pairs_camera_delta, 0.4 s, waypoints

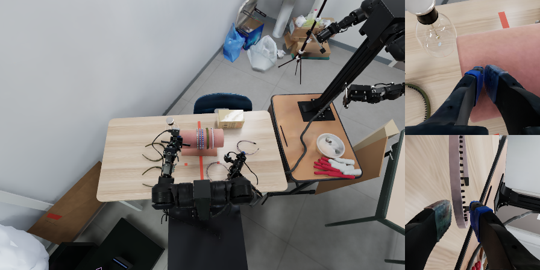R 262 121 1351, 42 -56 72, 15 -73 -66, 16. L -139 11 1240, 13 -42 90, 99 14 -7, 1. Camera 1316, -1 -46 -89

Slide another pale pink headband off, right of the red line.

R: position x=-4 y=-2 z=+0 rotation rx=+0.6 ry=-0.7 rz=-0.3 grip=+54 | L: position x=-1 y=+8 z=+6 rotation rx=-1.9 ry=-0.2 rz=+0.1 grip=-1
